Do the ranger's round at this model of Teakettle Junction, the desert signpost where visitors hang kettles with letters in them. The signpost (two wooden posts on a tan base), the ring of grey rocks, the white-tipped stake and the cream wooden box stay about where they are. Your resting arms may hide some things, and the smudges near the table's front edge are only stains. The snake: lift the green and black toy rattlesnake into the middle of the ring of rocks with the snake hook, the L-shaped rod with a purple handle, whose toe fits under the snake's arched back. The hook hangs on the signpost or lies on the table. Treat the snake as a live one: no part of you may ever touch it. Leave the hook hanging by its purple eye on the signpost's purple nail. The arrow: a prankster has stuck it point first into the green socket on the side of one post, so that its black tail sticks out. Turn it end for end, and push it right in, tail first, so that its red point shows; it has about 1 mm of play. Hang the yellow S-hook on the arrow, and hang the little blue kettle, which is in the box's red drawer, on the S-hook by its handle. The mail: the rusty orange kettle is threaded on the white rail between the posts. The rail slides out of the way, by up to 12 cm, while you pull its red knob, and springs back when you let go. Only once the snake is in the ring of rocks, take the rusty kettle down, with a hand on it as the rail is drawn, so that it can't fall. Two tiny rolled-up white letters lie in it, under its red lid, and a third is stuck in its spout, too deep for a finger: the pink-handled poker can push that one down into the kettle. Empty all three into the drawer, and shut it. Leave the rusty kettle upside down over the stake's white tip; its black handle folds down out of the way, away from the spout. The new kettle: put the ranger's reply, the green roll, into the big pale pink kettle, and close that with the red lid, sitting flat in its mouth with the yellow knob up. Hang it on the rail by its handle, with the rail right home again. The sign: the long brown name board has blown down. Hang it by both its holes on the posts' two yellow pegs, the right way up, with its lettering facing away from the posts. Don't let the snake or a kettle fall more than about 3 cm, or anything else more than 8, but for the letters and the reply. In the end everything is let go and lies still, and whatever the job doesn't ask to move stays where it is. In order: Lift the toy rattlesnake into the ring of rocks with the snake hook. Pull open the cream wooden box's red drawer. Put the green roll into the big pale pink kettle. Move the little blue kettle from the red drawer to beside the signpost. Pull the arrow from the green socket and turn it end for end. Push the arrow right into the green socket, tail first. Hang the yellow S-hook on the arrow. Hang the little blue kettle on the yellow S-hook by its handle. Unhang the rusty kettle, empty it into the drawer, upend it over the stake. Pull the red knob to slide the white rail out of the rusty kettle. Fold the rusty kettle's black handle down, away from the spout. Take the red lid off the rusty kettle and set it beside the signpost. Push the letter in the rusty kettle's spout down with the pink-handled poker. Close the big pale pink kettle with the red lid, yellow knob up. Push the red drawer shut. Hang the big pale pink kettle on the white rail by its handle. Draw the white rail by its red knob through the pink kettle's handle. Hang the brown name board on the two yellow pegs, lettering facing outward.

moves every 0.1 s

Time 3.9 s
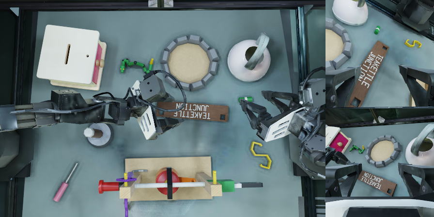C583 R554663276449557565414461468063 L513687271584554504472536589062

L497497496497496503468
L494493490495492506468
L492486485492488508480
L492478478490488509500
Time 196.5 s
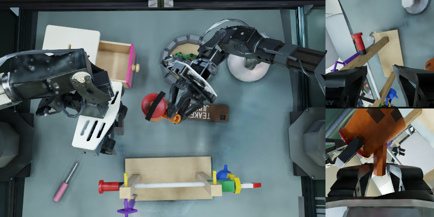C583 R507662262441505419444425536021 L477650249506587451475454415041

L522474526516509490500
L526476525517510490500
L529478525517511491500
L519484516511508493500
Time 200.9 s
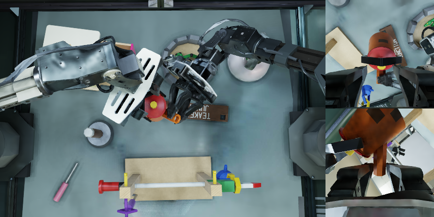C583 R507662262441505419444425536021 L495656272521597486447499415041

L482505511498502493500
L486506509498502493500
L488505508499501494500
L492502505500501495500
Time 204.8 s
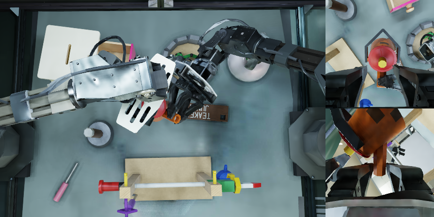C583 R507662262441505419444425536021 L496654270499600498449498414041

hold
L498499499
L498499500
L498498499
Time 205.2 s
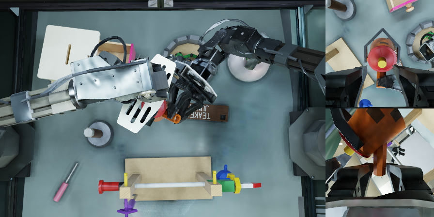C583 R507662262441505419444425536021 L496655270499600498449498414041

L499497499
L499497499
L499497500
L498497500
L498497500
L498497500
L499497500
L498496500
L499496500
L499501501
L499504501
L499506501501502500500
L499503501
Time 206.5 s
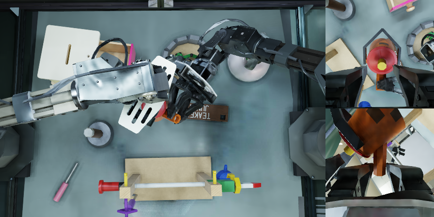C583 R507662262441505419444425536021 L497657270499600499449498414041

L498503500
L499505500
L499506501501503499500
L499506500501503499500
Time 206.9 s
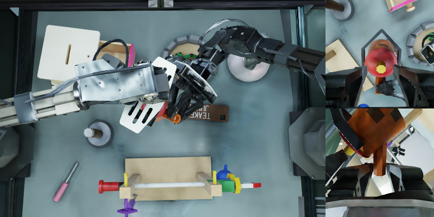C583 R507662262441505419444425536021 L497660271499600499448499414041

L499503501501503499500
L498499500
L499496499500503499500
L499495499
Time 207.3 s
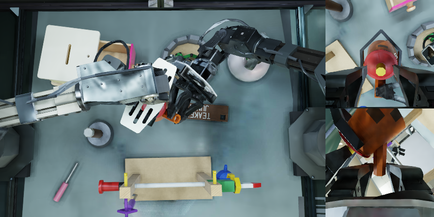C583 R507662262441505419444425536021 L497661271498600500448499415041

L499494499
L499494499
L499495500
L499494500
L499495500
L499494500
L499494500
L499494500
L499494500
L499494500
L499495500
L499495500
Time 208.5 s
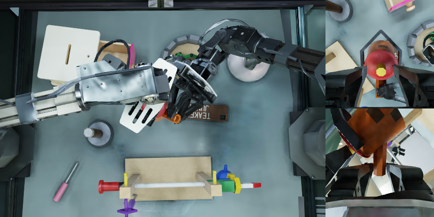C583 R507662262441505419444425536021 L497661271498600500446499416041

L499495500
L500496500500500498460
L500496500500500498460
L499496500501500499473
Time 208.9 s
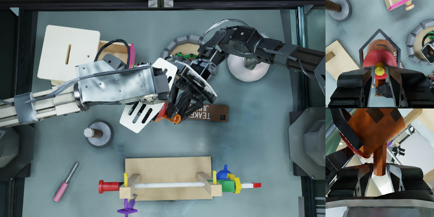C583 R507662261441505419444425536021 L497661271499600500446499416015

L498497500500500500486
L498497499500500500486
L499497500500500499486
L499497500
L499497500
L498497500
L499497500
L498496500
L498497500
L499489500
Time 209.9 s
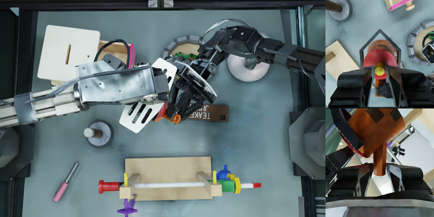C583 R507662261441505419444425536021 L497661271499600499446499416014

L499480500
L499472498
L500469497
R501499515 L501478482
